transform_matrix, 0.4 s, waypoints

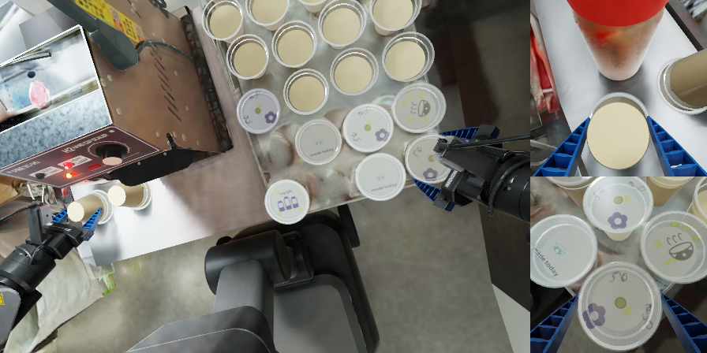R 159 -473 85, 35 36 -87, 71 -71 0, 96. L 286 363 44, 53 -25 -81, -43 -90 0, 70. Camera 227 -278 719, 0 21 -98, -30 -93 -20
right matrix: 0.612 0.707 0.354 0.159 0.612 -0.707 0.355 -0.473 0.502 0.000 -0.865 0.085; gripper: 0.096
left matrix: 0.734 -0.427 0.528 0.286 -0.343 -0.904 -0.253 0.363 0.586 0.004 -0.810 0.044; gripper: 0.070

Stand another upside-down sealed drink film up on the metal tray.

right matrix: 0.612 0.708 0.352 0.160 0.612 -0.706 0.356 -0.472 0.501 -0.002 -0.866 0.085; gripper: 0.060
left matrix: 0.734 -0.426 0.529 0.286 -0.343 -0.905 -0.252 0.364 0.586 0.003 -0.810 0.044; gripper: 0.029
